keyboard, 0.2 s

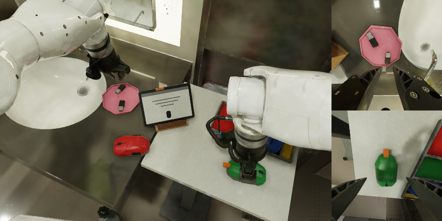R 223 639 262, 20 98 -5, 25 0 97, 85. L -168 627 570, 10 98 19, -89 0 46, 28. Camera 705, 0 83 57, 100 0 0

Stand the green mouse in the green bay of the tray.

L> d5 f9 k1 e2 j1 x1
